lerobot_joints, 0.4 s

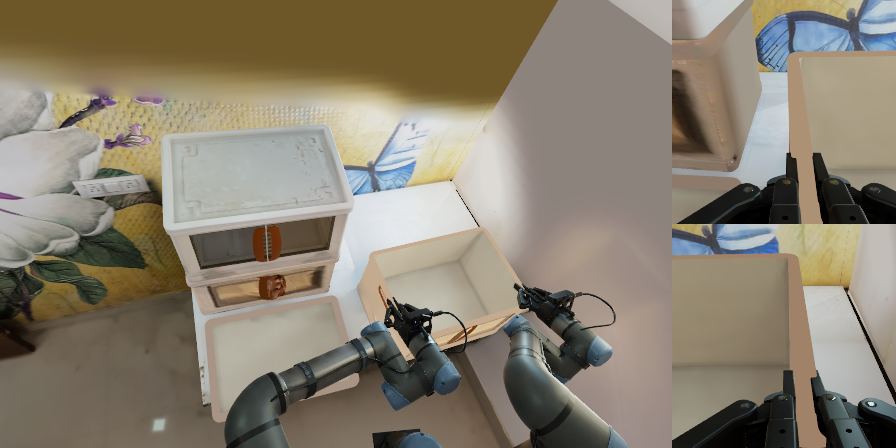R joints -142 -113 -107 -7 145 -43, 465 -837 266, 88 21 -42, 23 -97 0, 12. L joints -157 -143 -50 -58 154 -70, 422 -364 268, 88 21 -42, 23 -97 0, 12. Camera -12 3 1342, 56 -16 -81, -9 -99 13
{"right_j1.pos": -141.7, "right_j2.pos": -113.2, "right_j3.pos": -107.5, "right_j4.pos": -6.8, "right_j5.pos": 145.2, "right_j6.pos": -42.7, "right_grip.pos": 14, "left_j1.pos": -157.4, "left_j2.pos": -142.7, "left_j3.pos": -50.1, "left_j4.pos": -58.4, "left_j5.pos": 153.6, "left_j6.pos": -69.9, "left_grip.pos": 13}

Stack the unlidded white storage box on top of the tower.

{"right_j1.pos": -142.0, "right_j2.pos": -113.5, "right_j3.pos": -107.2, "right_j4.pos": -5.0, "right_j5.pos": 146.4, "right_j6.pos": -41.6, "right_grip.pos": 0, "left_j1.pos": -157.6, "left_j2.pos": -142.7, "left_j3.pos": -50.0, "left_j4.pos": -57.2, "left_j5.pos": 155.1, "left_j6.pos": -69.1, "left_grip.pos": 0}
